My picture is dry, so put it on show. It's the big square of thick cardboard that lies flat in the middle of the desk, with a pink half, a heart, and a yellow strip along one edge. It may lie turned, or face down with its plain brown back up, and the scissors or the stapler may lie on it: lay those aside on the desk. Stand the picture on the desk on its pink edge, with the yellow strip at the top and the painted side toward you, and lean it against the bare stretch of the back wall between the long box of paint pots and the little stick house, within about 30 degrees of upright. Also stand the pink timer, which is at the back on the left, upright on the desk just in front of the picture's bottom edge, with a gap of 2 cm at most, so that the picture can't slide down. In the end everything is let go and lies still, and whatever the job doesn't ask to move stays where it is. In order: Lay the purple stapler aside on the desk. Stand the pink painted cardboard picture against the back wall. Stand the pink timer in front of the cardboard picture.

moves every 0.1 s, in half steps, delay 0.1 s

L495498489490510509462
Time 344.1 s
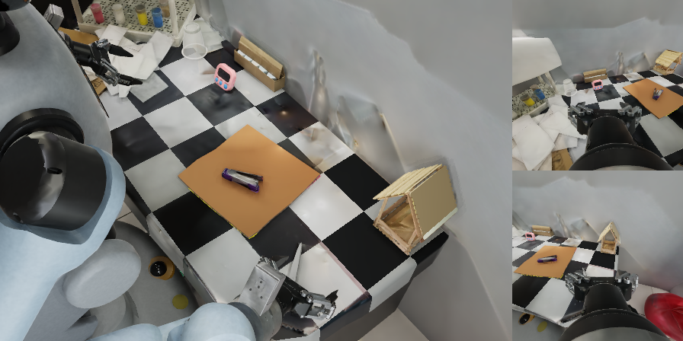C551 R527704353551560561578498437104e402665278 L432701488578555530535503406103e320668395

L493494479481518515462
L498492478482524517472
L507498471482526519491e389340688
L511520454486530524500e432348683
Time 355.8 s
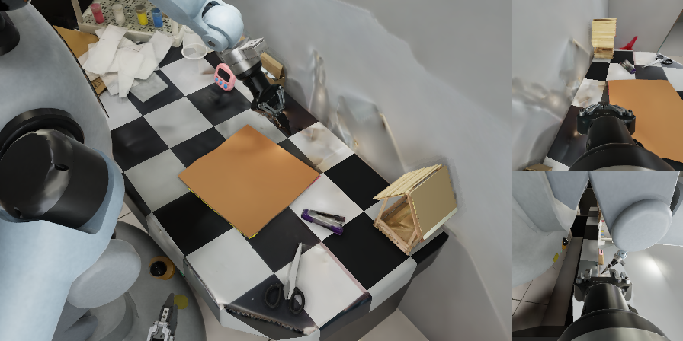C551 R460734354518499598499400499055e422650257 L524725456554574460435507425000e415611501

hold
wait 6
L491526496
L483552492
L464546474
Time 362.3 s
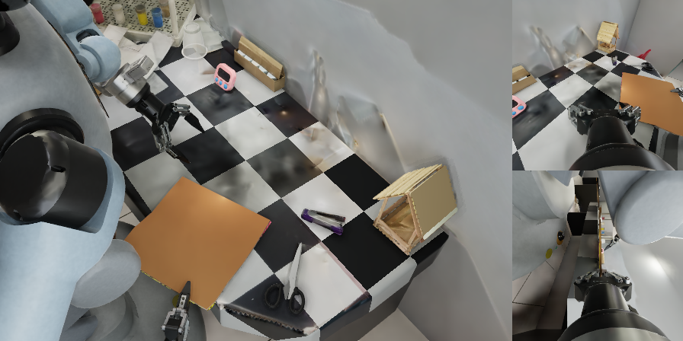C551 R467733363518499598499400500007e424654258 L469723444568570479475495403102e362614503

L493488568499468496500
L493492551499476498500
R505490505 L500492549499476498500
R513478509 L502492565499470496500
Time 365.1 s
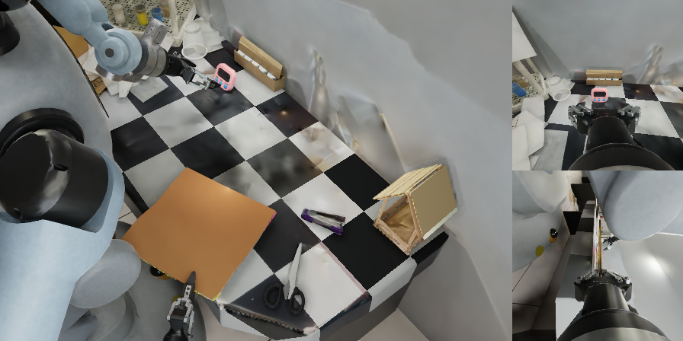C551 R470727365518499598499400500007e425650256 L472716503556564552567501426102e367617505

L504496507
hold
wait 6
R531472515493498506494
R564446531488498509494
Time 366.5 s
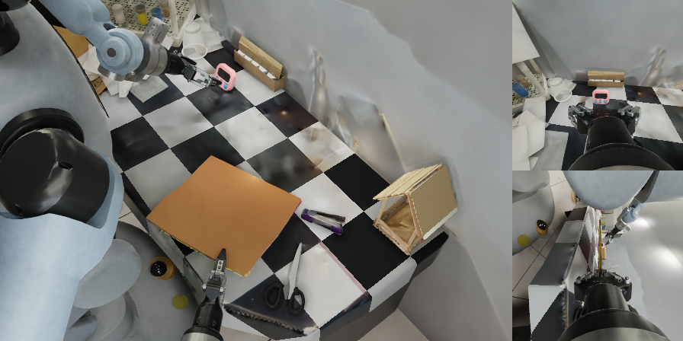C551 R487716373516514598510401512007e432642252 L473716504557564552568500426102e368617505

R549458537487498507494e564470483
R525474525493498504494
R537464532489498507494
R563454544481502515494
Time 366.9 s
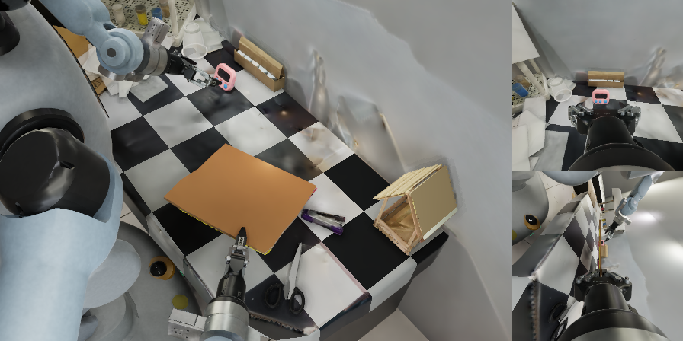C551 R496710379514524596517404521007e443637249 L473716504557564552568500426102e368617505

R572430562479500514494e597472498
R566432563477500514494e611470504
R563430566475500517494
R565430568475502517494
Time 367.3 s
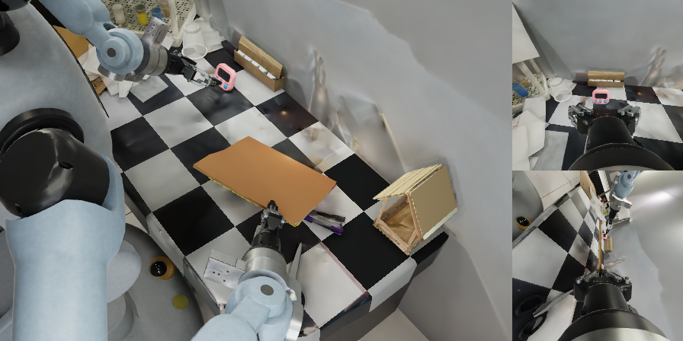C551 R510699390512542590531413537007e462631250 L473716504557564552568500426102e368617505

R563430568475504515494
R560436565473506515494
R556440564472506518494
R557446562472506518494
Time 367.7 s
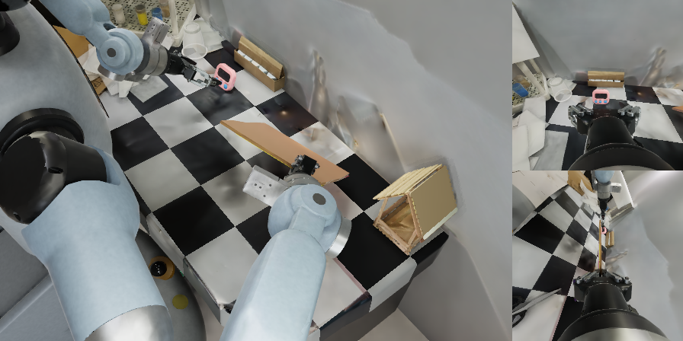C551 R521687403507561579546428552007e491618260 L473716504557564552568500426102e368617505

R556454556472508513494
R553460552474508513494
R539472538484506508494
R543472538482508511494
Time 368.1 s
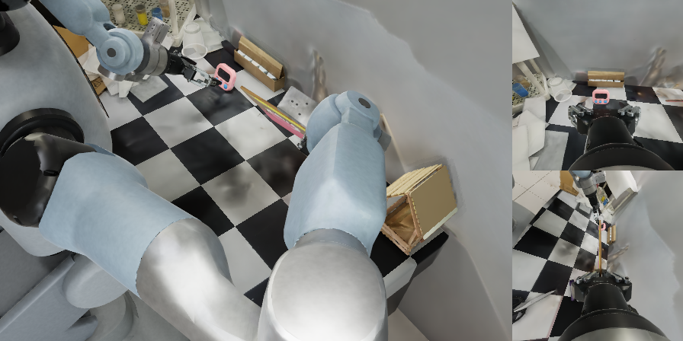C551 R529678414501575566557445561007e512594280 L473716504557564552568500426102e368617505

R538476544476510519494
R539474538486508508494
R538482536484510510494
R534484545476512521494
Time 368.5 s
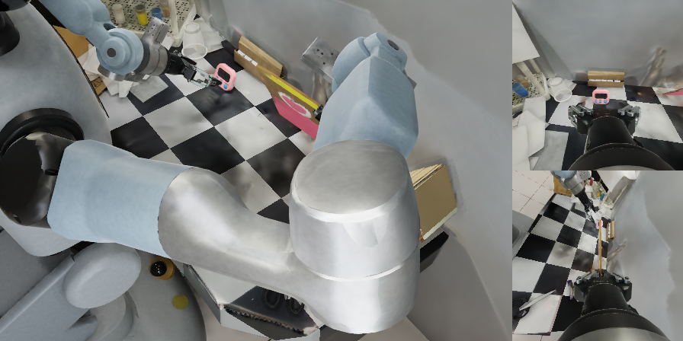C551 R534674422494584553567464565007e519582300 L473716504557564552568500426102e368617505

R545480561476512519494
R548490556474516519494
R542506551474516521494
R540512550480514518494
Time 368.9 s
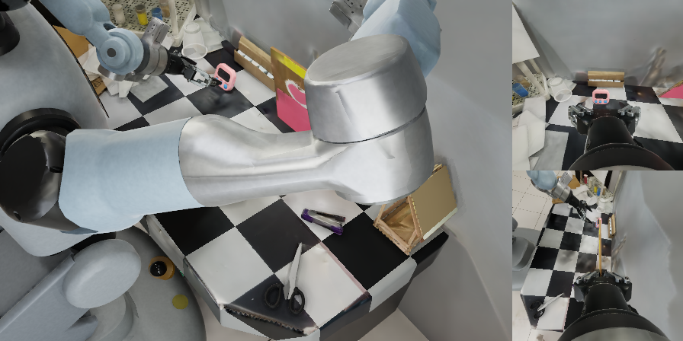C551 R539672432485591539575485564007e523577320 L473716504557564552568500426102e368617505

R533514533487510512494
R525510526491506506494
R519510524495506503494
R514510521497506503494
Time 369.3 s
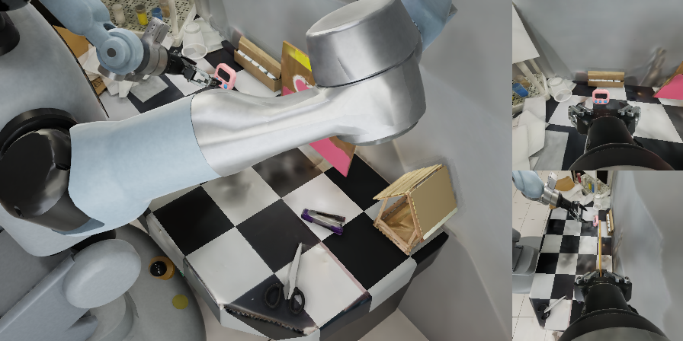C551 R543675439479593531579498561007e526578336 L473716504557564552568500426102e368617505

R510510516497504503494
R510508514497502503494
R507504513497502503494
R509504510
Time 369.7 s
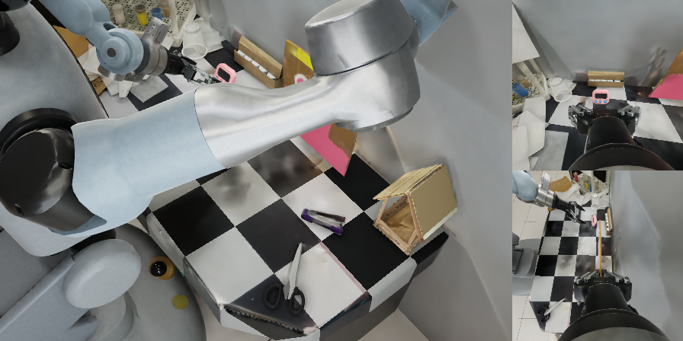C551 R544677442477593529580501559007e526580342 L473716504557564552568500426102e368617505

R508504508499502502494
R506504509
R507504511498502501494
R503500505
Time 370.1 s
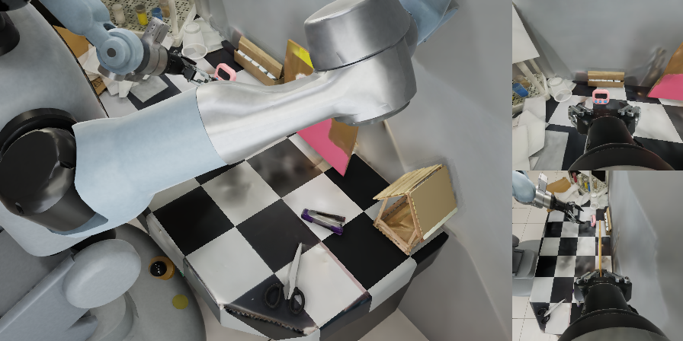C551 R545678444476593528581503559007e526581345 L473716504557564552568500426102e368617505

hold
R504498499
R504498499
R504498499
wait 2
R502504499
R502510499501502502494
R502514499
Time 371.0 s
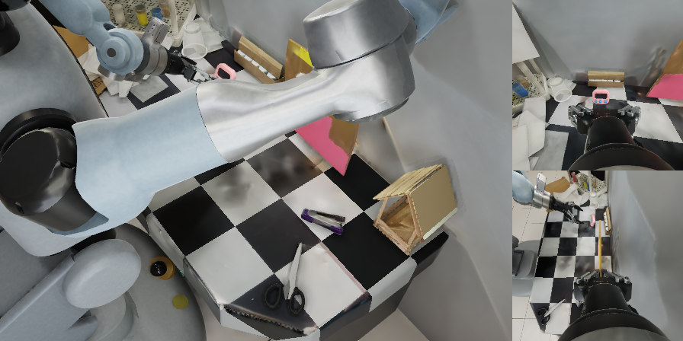C551 R545679445476593527581504558007e526582346 L473716504557564552568500426102e368617505

R502514499
R501508502
hold
R501502502502500499528
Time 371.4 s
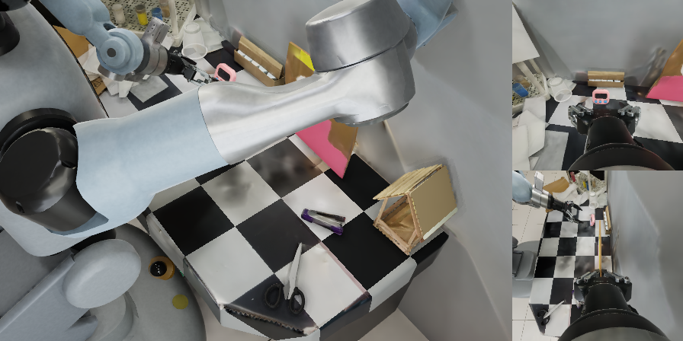C551 R545681445475593528582505558007e527583346 L473716504557564552568500426102e368617505

R501500502502500499528
R499502498502500499522
R500502500500500500506
hold
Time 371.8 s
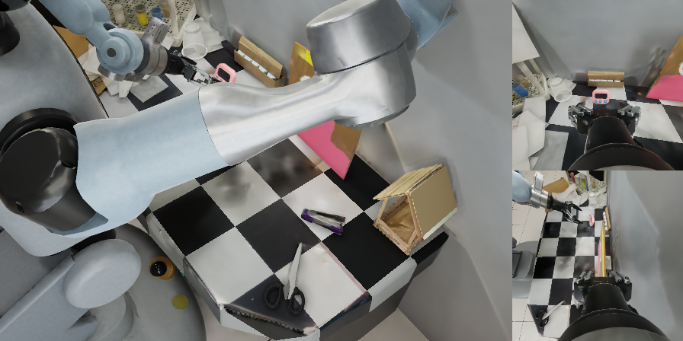C551 R545681445476593528582504558034e527583346 L473716504557564552568500426102e368617505

hold
hold
R508502506508504490526
R518504512513510480526
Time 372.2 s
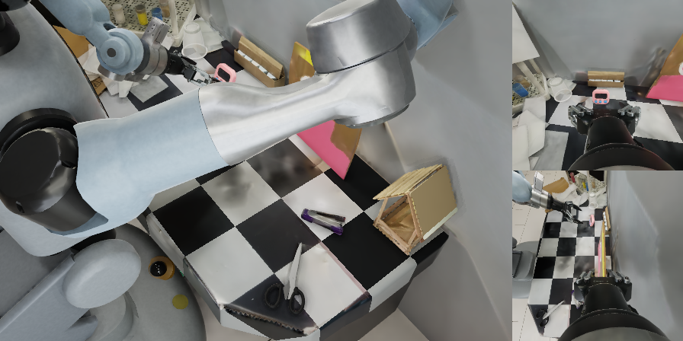C551 R546681445477593530582502557038e527583345 L473716504557564552568500426102e368617505

R517496508515510480518
R513492509515508480505
R510480499509506487500
R504468493
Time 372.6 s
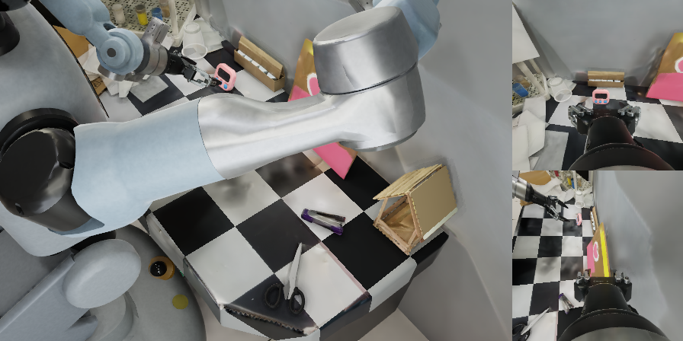C551 R550681447493591540585485550060e527582337 L473716504557564552568500426102e368617505

R514460492
R518460491
R518462491
R518462491e489476497
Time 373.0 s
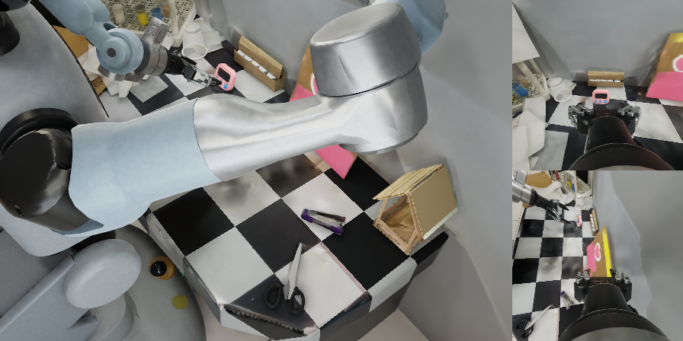C551 R552674446493591541585484550060e526579333 L473716504557564552568500426102e368617505

R498468469e486472471
R479474450
R478488462
R479490468
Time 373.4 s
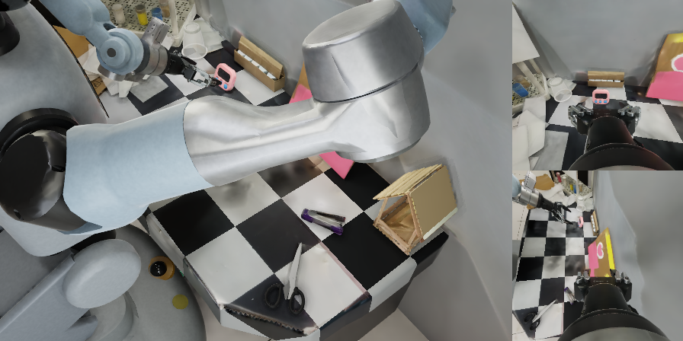C551 R550668440494591541586483549060e524575327 L473716504557564552568500426102e368617505

R478488462
R480486462
R488492478
R491494482e488482487
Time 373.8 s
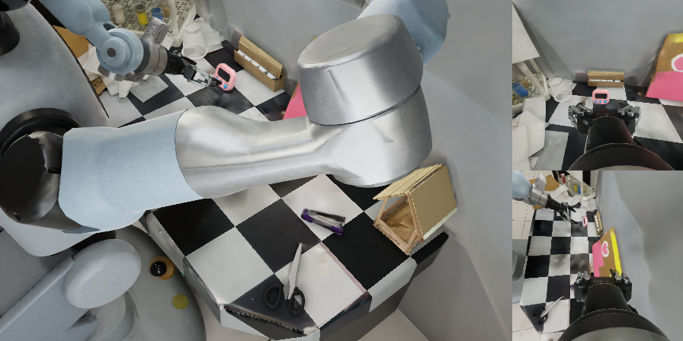C551 R546666433494591541585484549060e522573320 L473716504557564552568500426102e368617505

R491494480e486480485
R491492480
R492494484
R495494487
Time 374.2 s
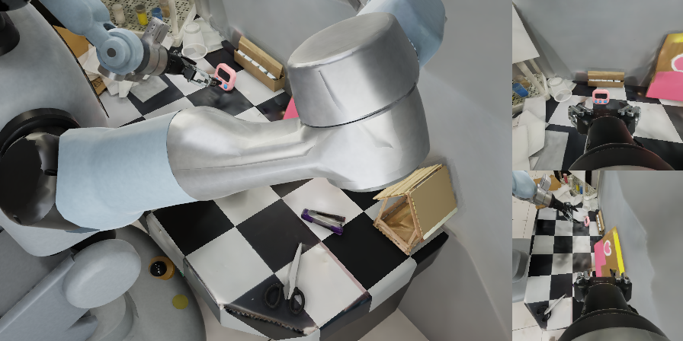C551 R544666430494591541585483550060e520571317 L473716504557564552568500426102e368617505

R497496488
R497496488
R497496488e488482495
R497496488e486480495
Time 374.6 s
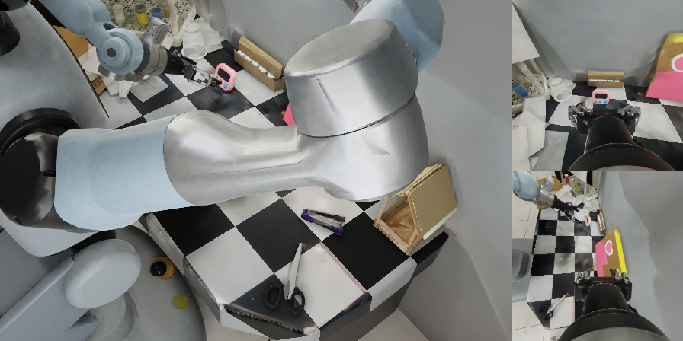C551 R543665428494591541585484549060e519570314 L473716504557564552568500426102e368617505

R500496492
R499498496
hold
hold
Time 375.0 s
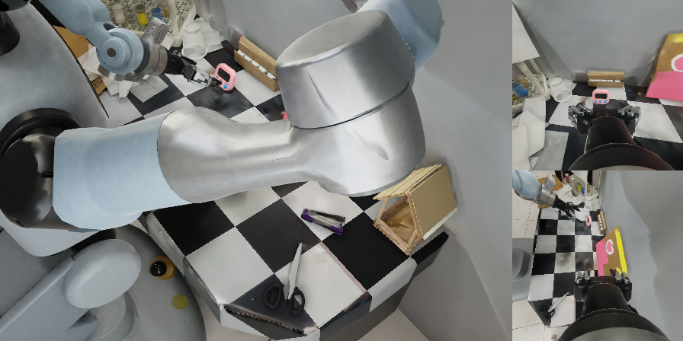C551 R542665426494591541585483549060e518568314 L473716504557564552568500426102e368617505

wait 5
L515520517498502501500
L531538533498506501500
L533538539
L527536534
L527532526
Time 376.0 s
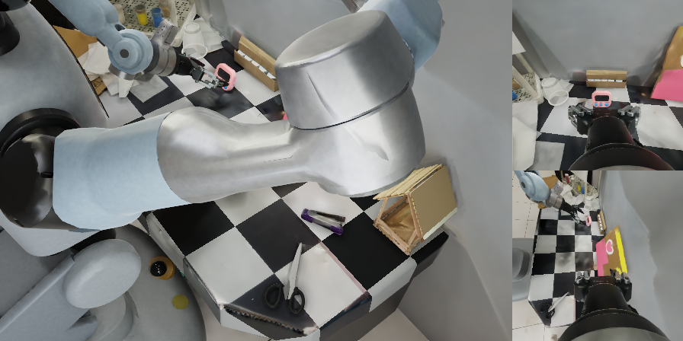C551 R542664426494591541585483549060e518568314 L478722509558564550566499425102e372618505

L524526521
L516518514e534496504
L508508506502500499460e523492502
L502500501502502501460
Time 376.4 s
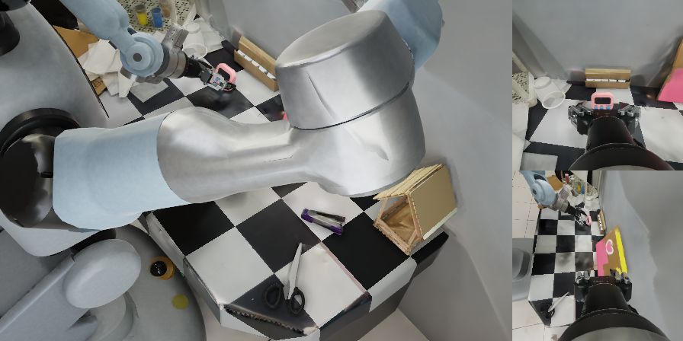C551 R542664426494591541585483549060e518568314 L482727513558564550566499425097e378620506

L500500500501500502460
L502500499500500500460
L501502498500500500460
L501502498500500500460
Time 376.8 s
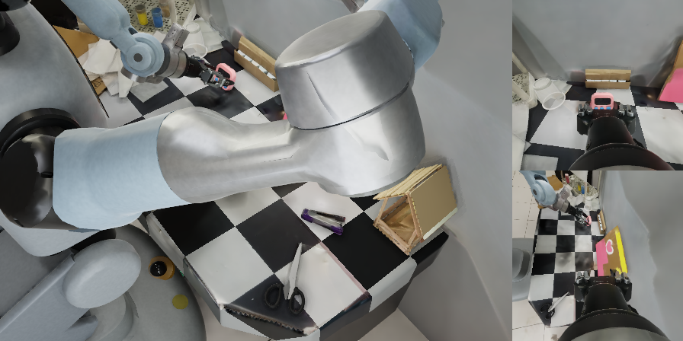C551 R542664426494591541585483549060e518568314 L482727513558564551566500425066e379619506

L499500498500500500460
L495476497
L492452494
L497462497
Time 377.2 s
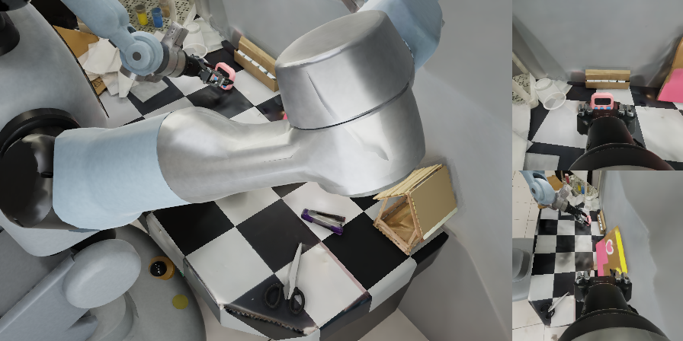C551 R542664426494591541585483549060e518568314 L482724513557564551566501425066e378618506

L501486496
hold
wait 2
L519498477500502500490
L536498454
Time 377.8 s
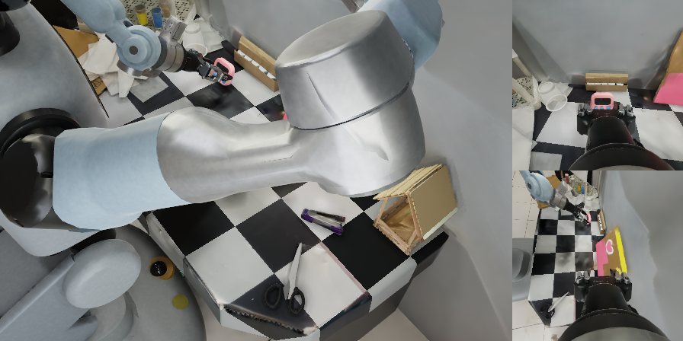C551 R542664426494591541585483549060e518568314 L482721512557564551566501425066e377617506

L548500436500504500490
L546502437500504500490
L546502437498506499490
L544500437
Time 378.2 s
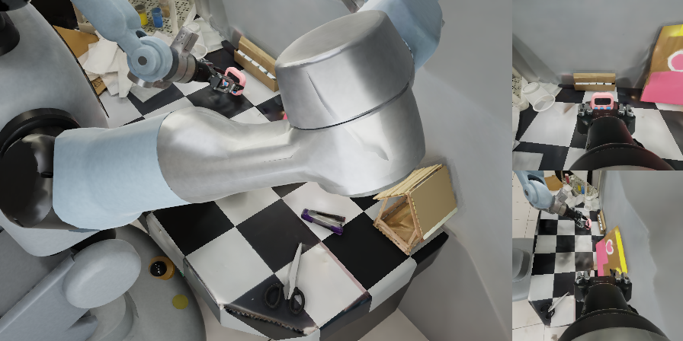C551 R542664426494591541585483549060e518568314 L490721501559564550564501423066e389619506

L544500439
L548500438500504500490
L547502440
L545502443500504500490e574504483
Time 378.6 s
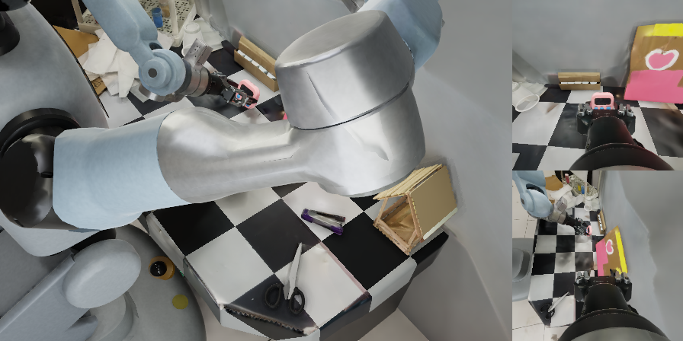C551 R542664426494591541585483549060e518568314 L500721487560564548563501422066e404622504

L547500440e573502479
L546498447502504499490
L548500444
L547502442500502500490
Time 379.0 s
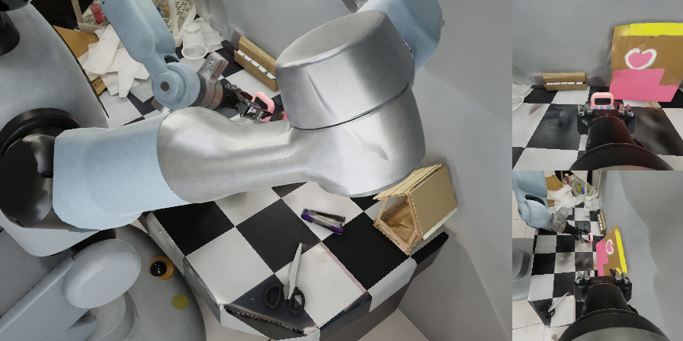C551 R542664426494591541585483549060e518568314 L508721477561564547561501421066e416623500

L549500442498504499490
L548500444e564500467
L546500445500502500490e567496462
L550496446502504499490
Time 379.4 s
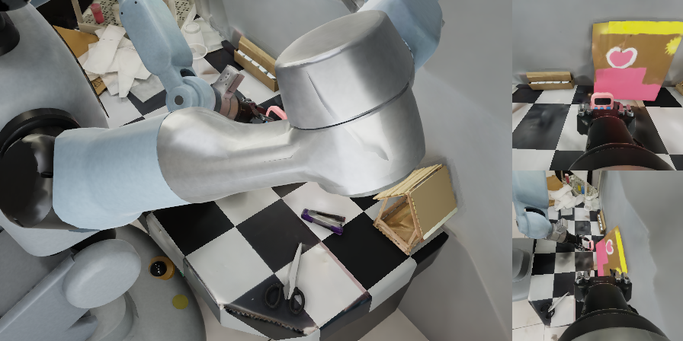C551 R542664426494591541585483549060e518568314 L517722465561565545559500420066e428626494

L551502450
L553506449500504500490
L543506460
L536516487
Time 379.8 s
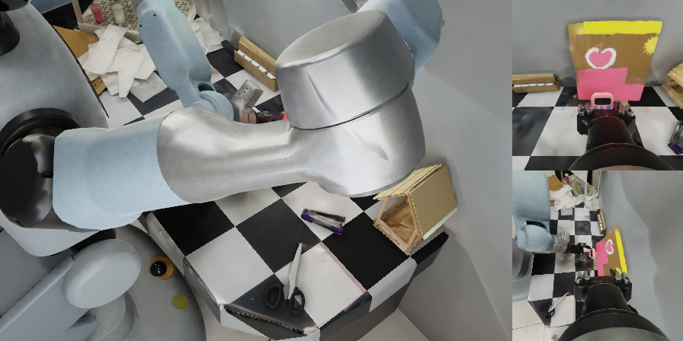C551 R542664426494591541585483549060e518568314 L527722454562564544557500418066e438627486

L532528504e520508482
L523524510e515502488
L515512511
L508504506
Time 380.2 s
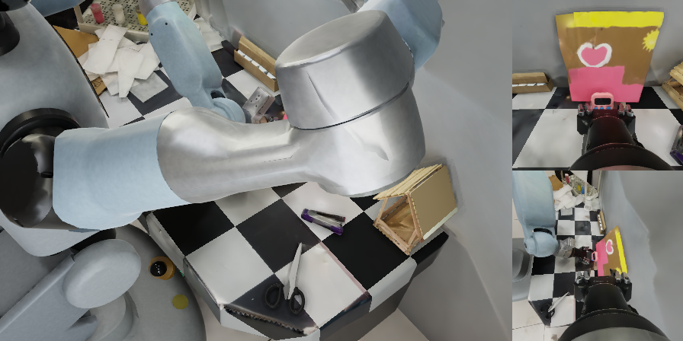C551 R542664426494591541585483549060e518568314 L532726454563565544557500418066e442629483

hold
L501502498500500500529
L501502498500500500529
L499502498500500500526
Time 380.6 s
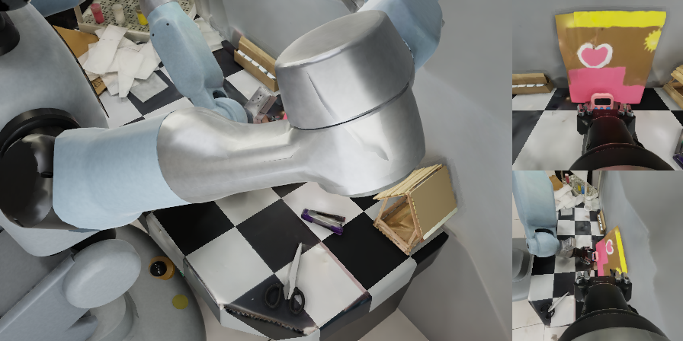C551 R542664426494591541585483549060e518568314 L533726455563564544557500418077e442629483

L499500498500500500509
hold
hold
hold
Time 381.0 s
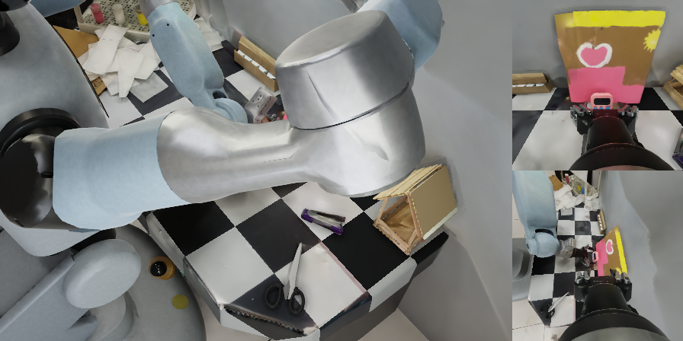C551 R542664426494591541585483549060e518568314 L533727455563564544557500418095e442629483

hold
L480480487
L460460473
L454448466500504500500
L453444471500506500500
L451436480499512498500
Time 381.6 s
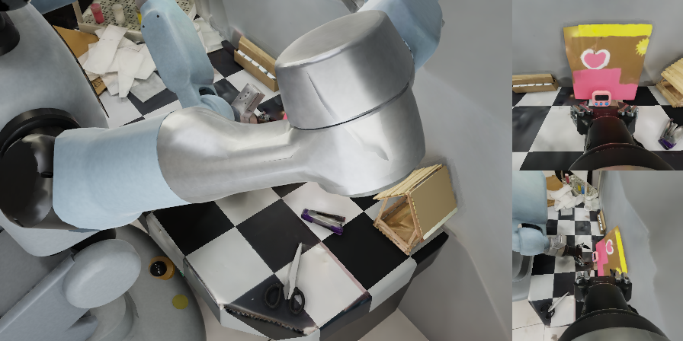C551 R542664426494591541585483549060e518568314 L525719450563564544557501418095e441624485

L449430486499518498500
L467456494500512500500
L490484494
hold
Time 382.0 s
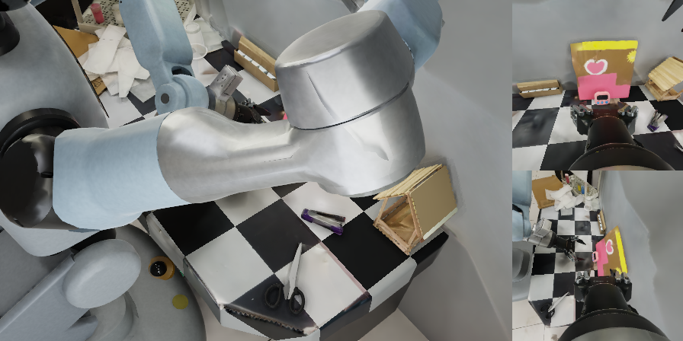C551 R542664426494591541585483549060e518568314 L518709448567564539550500413095e436616490

hold
hold
hold
hold
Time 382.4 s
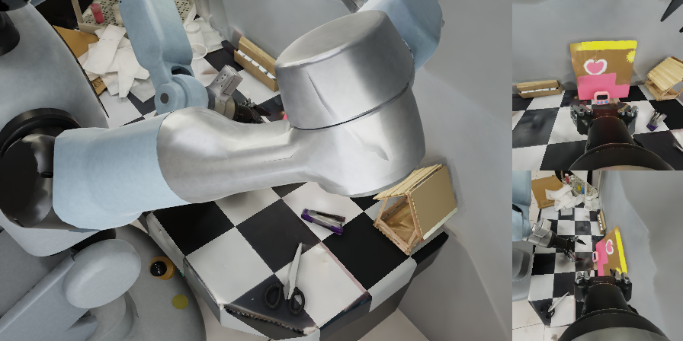C551 R542664426494591541585483549060e518568314 L518709448567564538550500413095e436616490

hold
hold
hold
hold
